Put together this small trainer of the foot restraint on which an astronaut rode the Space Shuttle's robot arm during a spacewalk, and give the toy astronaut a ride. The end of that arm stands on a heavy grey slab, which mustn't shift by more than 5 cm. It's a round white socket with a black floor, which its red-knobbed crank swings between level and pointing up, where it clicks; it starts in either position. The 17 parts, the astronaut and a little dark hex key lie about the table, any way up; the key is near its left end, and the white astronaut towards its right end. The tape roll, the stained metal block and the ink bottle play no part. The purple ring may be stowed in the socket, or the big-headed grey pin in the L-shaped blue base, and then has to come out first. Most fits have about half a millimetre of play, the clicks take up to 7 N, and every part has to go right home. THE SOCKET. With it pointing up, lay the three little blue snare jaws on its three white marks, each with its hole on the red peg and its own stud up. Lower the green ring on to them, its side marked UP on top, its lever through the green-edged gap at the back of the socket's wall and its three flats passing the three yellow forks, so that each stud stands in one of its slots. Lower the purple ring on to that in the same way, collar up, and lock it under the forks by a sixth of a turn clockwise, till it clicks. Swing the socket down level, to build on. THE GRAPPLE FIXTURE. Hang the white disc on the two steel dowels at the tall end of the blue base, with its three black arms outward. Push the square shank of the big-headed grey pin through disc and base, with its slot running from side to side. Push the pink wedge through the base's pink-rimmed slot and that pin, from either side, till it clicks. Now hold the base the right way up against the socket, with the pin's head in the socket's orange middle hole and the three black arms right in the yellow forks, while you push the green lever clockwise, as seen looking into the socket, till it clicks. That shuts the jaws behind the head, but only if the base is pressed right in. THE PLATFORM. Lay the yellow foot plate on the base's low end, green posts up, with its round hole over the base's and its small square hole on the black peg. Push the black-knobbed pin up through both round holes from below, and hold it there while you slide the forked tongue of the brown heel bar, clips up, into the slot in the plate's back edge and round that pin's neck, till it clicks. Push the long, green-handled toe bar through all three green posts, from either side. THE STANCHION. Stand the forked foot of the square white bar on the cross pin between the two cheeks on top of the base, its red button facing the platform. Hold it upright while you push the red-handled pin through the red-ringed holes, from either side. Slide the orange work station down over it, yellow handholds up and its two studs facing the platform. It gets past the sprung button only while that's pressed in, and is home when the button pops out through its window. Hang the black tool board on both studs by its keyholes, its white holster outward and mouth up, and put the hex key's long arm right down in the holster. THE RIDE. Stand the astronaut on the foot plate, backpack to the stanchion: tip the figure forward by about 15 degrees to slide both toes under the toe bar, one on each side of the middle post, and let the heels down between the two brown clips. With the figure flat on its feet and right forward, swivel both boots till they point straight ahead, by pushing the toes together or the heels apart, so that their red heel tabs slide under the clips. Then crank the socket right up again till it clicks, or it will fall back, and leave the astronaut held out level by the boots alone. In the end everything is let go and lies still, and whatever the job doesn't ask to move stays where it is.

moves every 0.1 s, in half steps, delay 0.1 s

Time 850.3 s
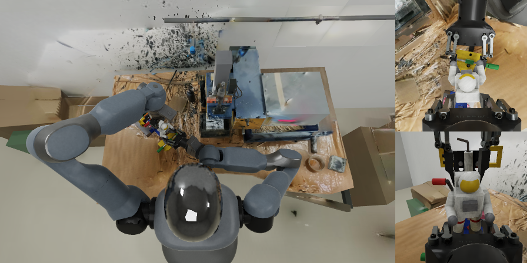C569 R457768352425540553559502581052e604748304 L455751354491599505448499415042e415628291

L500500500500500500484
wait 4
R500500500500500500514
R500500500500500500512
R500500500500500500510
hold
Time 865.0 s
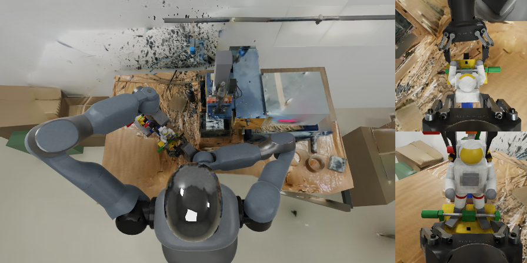C569 R463790344442564550565500576083e596734320 L456763352502600500430501429042e402639296

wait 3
R502498502502502500472
R502496502502504498472
R500496502502502498479
R496498498500500500494 L502502498
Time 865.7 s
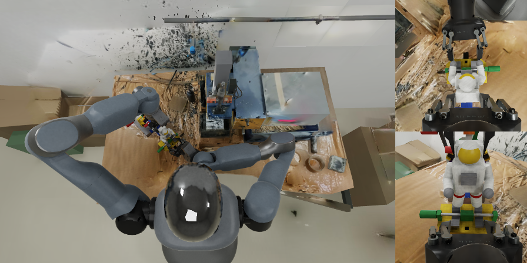C569 R464790345443564552567499575060e596734320 L456763353502600500430501429042e402639296

R498498498500500502495 L502502498
R498498498500500502495 L502502496
R498498498500500500495 L502502496
R498498500500500500505 L502502498
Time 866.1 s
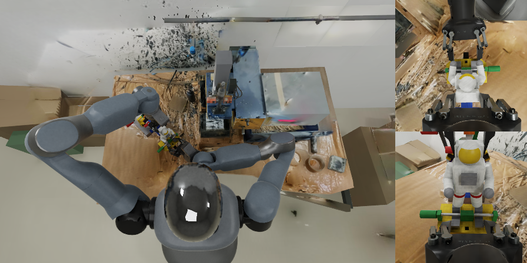C569 R464790345443564552567499575060e596735320 L456763353502600500430501429042e402639296

L502502498
L502502498
L502502498
L502502498
R498498500500500500514 L502502498
R498498500500500500511 L502502498
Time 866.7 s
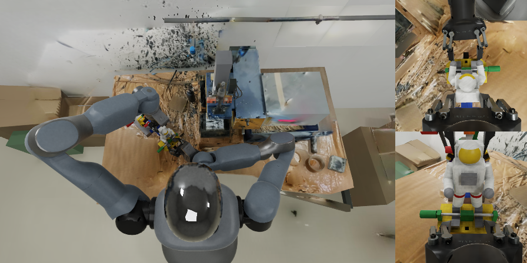C569 R464789345443564552567499575062e596735320 L456763353502600500430501429042e402639296

R500500500500500500508 L502502498
R502504498 L502502498
R502504498 L502502498
R502504500 L502502498
R502502498 L502502498
L502502498
L502502498
L502502498
L502502498
L502502498
L502502498
L502502498
L502502498
L502502498500502498514
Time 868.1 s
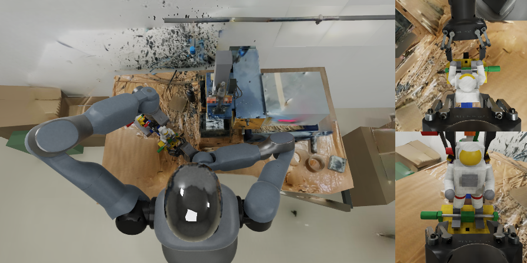C569 R464789345443564552567499575070e596735320 L456763353502600500430501429042e402639296

L502502498500502498512
L502502498500500500510
hold
hold
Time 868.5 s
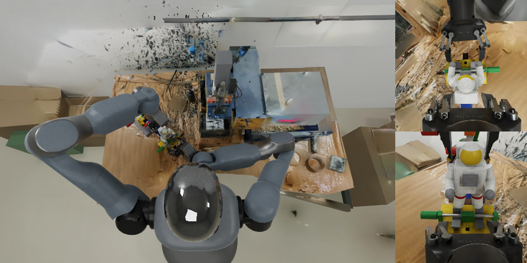C569 R464789345443564552567499575070e598734319 L456763352502600499430501429053e401639295

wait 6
R521472480503492512500 L496454500502500498500
R541444461504486524500 L492410501504500496500
R532460471503492514500 L494432506
R507484489 L496478506
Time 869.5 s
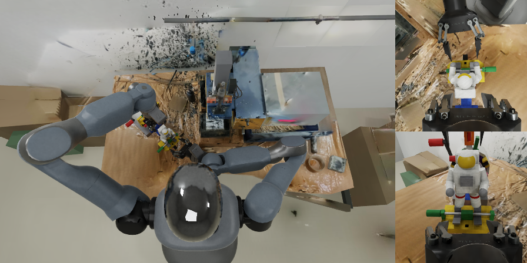C569 R469784340435558549563503578070e606731314 L455753352504600501429503429053e400637291

R496494498
R498496502
R498496502
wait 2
R500494498500496504500 L496490498502498500486
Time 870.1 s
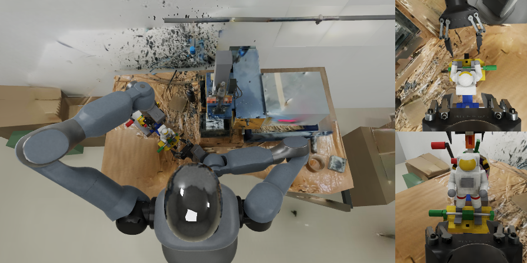C569 R469782340435557549562503578070e609729313 L455752352504600501429504429053e399637288

R502490496501494508500 L492478499504498498486
R508492497503496510500 L492470501506498496490
R506492496503496510500 L492470501508498495500
R508494493501496508500 L492470499508500495500
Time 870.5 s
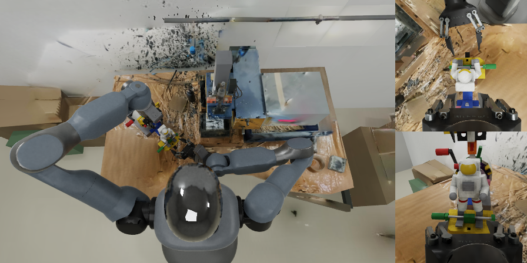C569 R469780339429552548559506581070e612728311 L454748352507600504431507428040e396637285

R508492495501496508500 L490470499508500495500
R506492494501496508500 L490472499506498496500
R506494496501496508500 L494478498504500498500
R506494494503496508500 L492478499508500495500
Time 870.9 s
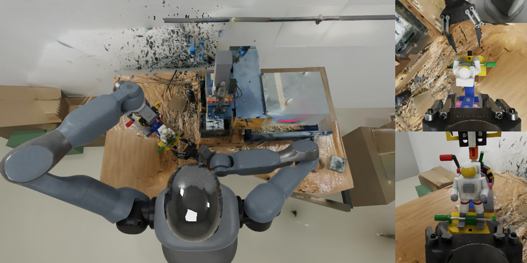C569 R470778338425548546555508583070e616726307 L452742352510599509432513428040e391638278

R508492495503496508500 L490474499510498493500
R508492495503496510500 L488472499510498493500
R510492497503496510500 L488472499510500493500
R510496495501496510500 L488472499510500493500
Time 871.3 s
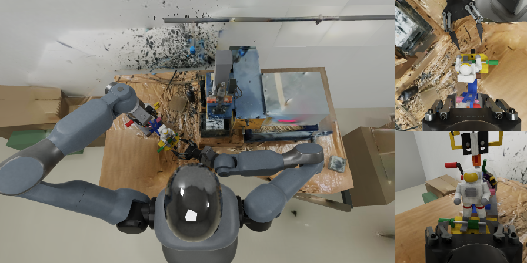C569 R470775337420541544551510585070e619725304 L450737352514598514433520429040e387640272

R510492497503496510500 L488472499512498493500
R508498499502496506500 L492480499508498495500
R510496499502496506500 L490482499508498495500
R510490497505496510500 L486480499512498493500
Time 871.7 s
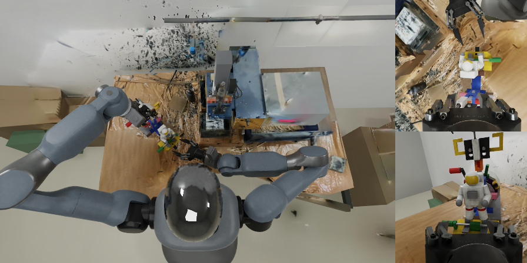C569 R472773336416535541547511587070e623723300 L447733352518596521435528429040e381645264

R514492495505496512500 L484476499513498491500
R514494495505494512500 L486474497513498491500
R514494497505496512500 L486474497511498491500
R518494499507496513500e516504471 L484476497513498491500e471548456
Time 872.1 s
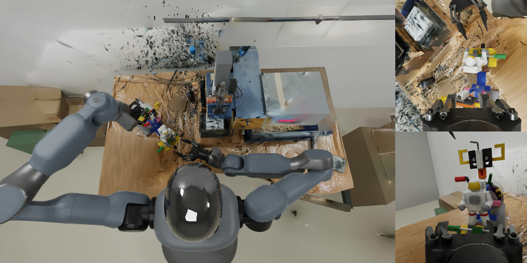C569 R474770335411524539542511590070e626722295 L444727352525592530439539431040e373655255

R520496496507494513500 L482478499515498491500
R524496502509494513500 L482478499517498489500
R522494500509494513500 L482480497515498489500
R528504502509496511500 L486484497515498489500
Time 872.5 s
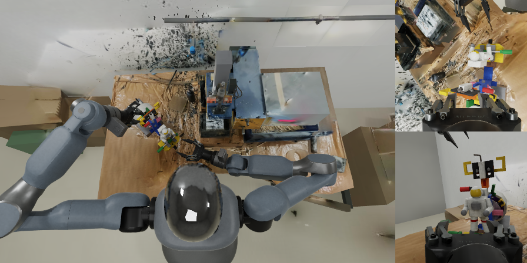C569 R477767333407511535536509593070e628722291 L439724352531586540443550435040e367670248

R530506504511498511500 L486486499515498491500
R535510505511498511500 L486486499515498489500e484592475
R532510504511498511500 L486484501515498489500e505512437
R525512506506500506500 L488484501513500493500
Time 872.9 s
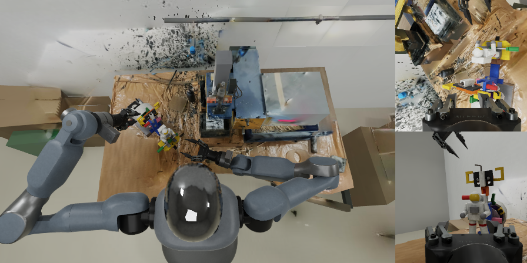C569 R482767333406501533533505594070e630723288 L436722352535581547448559438040e363685243

R522512504506500502500e506510477 L488492497510498495500
R526508504510500503500e508512471 L490498499510498493500
R533512508510502505500 L488500499510498493500
R533512508508502503500 L488500497508498493500
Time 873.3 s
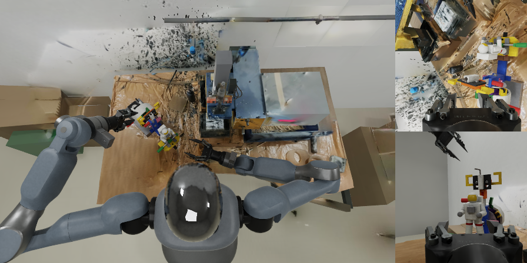C569 R486768333405495532532500595070e631724285 L434721352539575554452566443040e366679231

R533512508508502503500 L488500497510498495500
R533510508510502505500 L486500499510498495500
R527510506508500503500e504514474 L490500499508498495500
R515508507e504514474 L484504499511498491500
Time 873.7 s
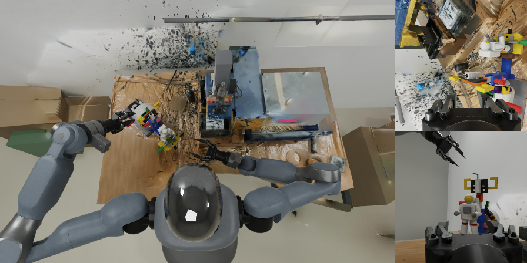C569 R492769334406490532532494594070e631725282 L431721352541570559455572446040e370676222

R506504506 L480510498515498489500
L474516496517496487500
L484510497513498491500
L486514497509498491500
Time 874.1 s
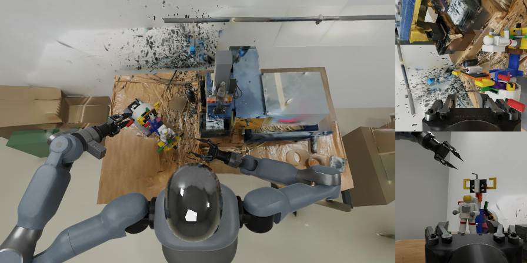C569 R493770335406489532532493594070e632727279 L427723352546559567463581454040e374674213

Re502510480 L486514499513498491500
Re502514476 L480520498513496489500
L482520495513496489500
L488514497510498493500
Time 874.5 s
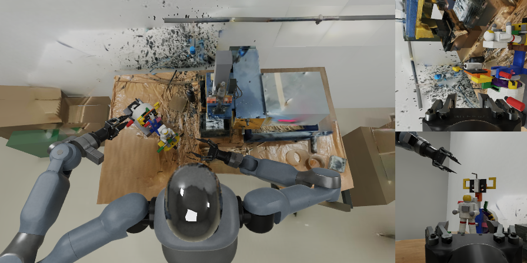C569 R493770335406489532533494594070e632728277 L423727352548549573469587462040e377675208

L490514497508498493500
L488516499511498491500
Re500512480 L484522499511498491500
Re500514478 L482522499511498491500
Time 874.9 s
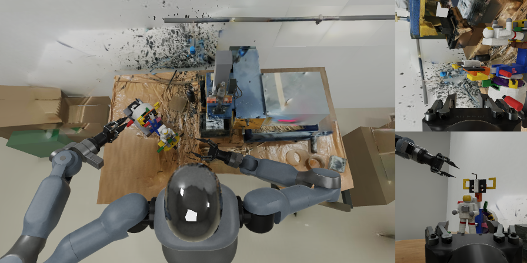C569 R493770335406489532532493594070e632728277 L421730351550542576474591467040e378676206

L482522501511496491500
L486516501508498493500
L488516501508498495500
L486518501510498495500
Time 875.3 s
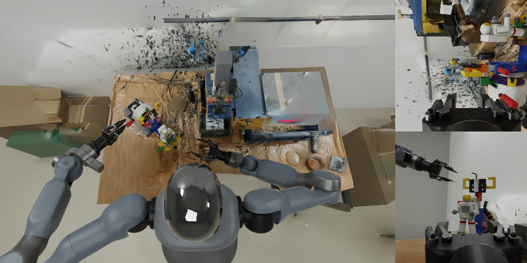C569 R493770335406489532533494594070e632730275 L418734351551534579479594473040e377678206

Re500512480 L486524499508498493500
Re500514478 L484524501509498491500
L484524501510498493500
L484526501510496493500
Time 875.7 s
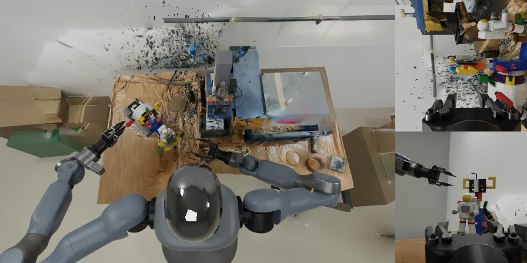C569 R493770335406489532533494594070e632731273 L416740351552526582484597480040e375679208

L486518501508496495500e491498517
L488520499506498496500e489498519
L488526499506500496500
Re498512480 L488530499506498494500
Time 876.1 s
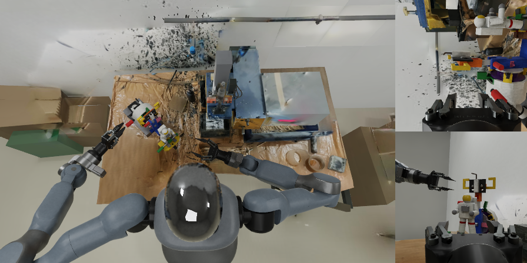C569 R493770335406489532533493594070e632732272 L414744351551519584488598485040e373680212

Re498514478 L486528501508498495500
L486526501508498495500
L484526501508498495500
L486526501508498495500
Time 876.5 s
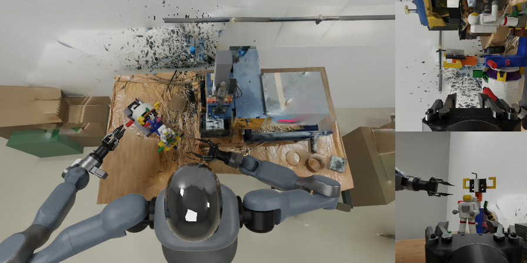C569 R493770335406489532533494594070e631733270 L412750351551513585493599490040e370683217

L488520501506498496500
Re498510480 L490518501506498498500
Re498512480 L492518501506498498500
L494518500
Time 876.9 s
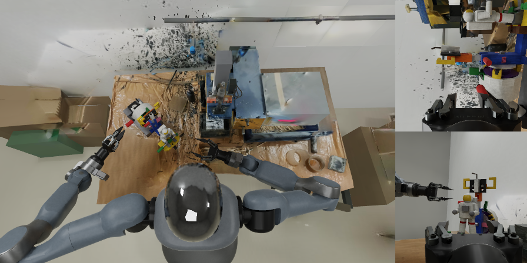C569 R493770335406489532533493594070e631734269 L410754351550508586496600494040e368685221

L492514501504500498500
L492512501
L494514500504498498500
Re498510480 L494510500
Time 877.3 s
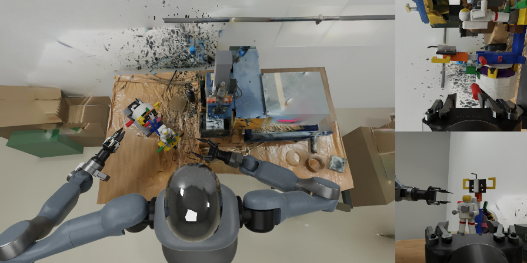C569 R493770335406489532533493594070e631735268 L409757351550505586497600495040e367686224

Re496512480 L496510500
L494508502504500500500
L498508500
L496508500502500498500
